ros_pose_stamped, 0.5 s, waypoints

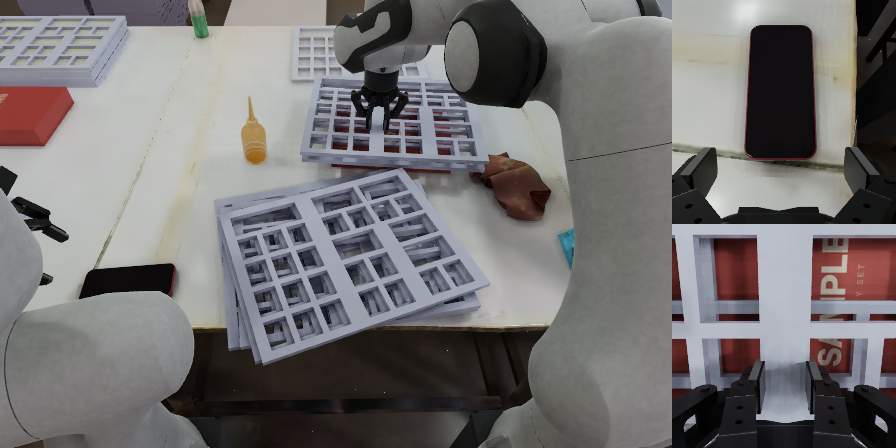R 711 -98 91, 1 -1 -100, -10 -100 1, 27. L 304 500 106, 5 -50 -87, -100 -9 0, 85. Camera -161 28 714, 66 -2 -75, -2 -100 1
right_pose: {position: {x: 0.7105, y: -0.0984, z: 0.0914}, orientation: {x: 0.999, y: -0.048, z: 0.004, w: 0.006}}
right_gripper: {position: 0.0268}
left_pose: {position: {x: 0.3045, y: 0.4998, z: 0.1065}, orientation: {x: 0.714, y: -0.651, z: 0.191, w: 0.173}}
left_gripper: {position: 0.0850}

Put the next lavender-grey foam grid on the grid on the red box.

right_pose: {position: {x: 0.7206, y: -0.0993, z: 0.0800}, orientation: {x: 0.999, y: -0.048, z: 0.004, w: 0.006}}
right_gripper: {position: 0.0088}
left_pose: {position: {x: 0.3046, y: 0.4997, z: 0.1064}, orientation: {x: 0.714, y: -0.651, z: 0.191, w: 0.173}}
